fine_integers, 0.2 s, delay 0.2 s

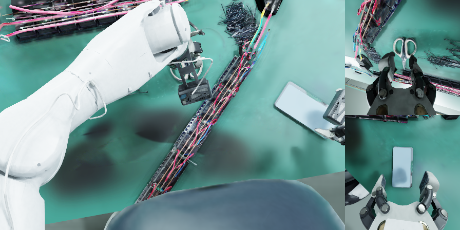R 289 -379 72, 48 46 -74, 74 -66 8, 96. L 468 -71 74, 1 -22 -97, -9 97 -22, 35. Camera 196 6 1028, 15 -3 -99, -17 -99 0
28873,-37900,7162,-24820,-11569,-9956,9564,46828,-7083,7408,1493,-31139,3542,3542

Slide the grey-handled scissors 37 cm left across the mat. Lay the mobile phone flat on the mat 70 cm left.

28873,-37900,7162,-24820,-11569,-9956,9462,47144,-7483,7328,1071,-31341,3291,3421
